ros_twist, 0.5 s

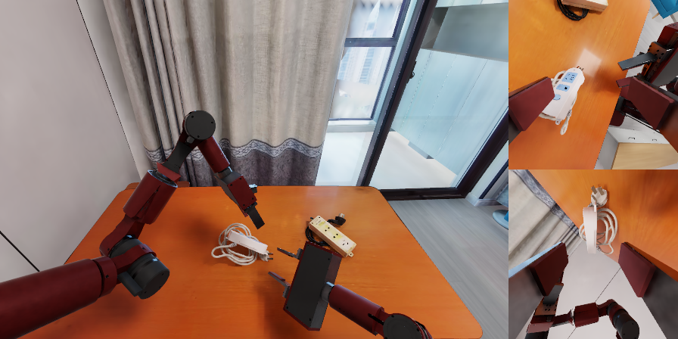R 430 -65 121, 69 60 -40, -69 38 -62, 57. L 526 6 192, -19 -47 -86, -84 -38 39, 84. Base. Camera 89 0 649, 83 0 -56, 0 -100 0

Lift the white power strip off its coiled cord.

right_twist: {linear: {x: 0.000, y: 0.000, z: 0.000}, angular: {x: 0.00, y: 0.00, z: 0.00}}
right_gripper: {position: 0.057}
left_twist: {linear: {x: 0.000, y: 0.000, z: 0.000}, angular: {x: 0.00, y: 0.00, z: 0.00}}
left_gripper: {position: 0.083}
cmd_vel: {linear: {x: 0.050, y: 0.011}, angular: {z: -0.004}}
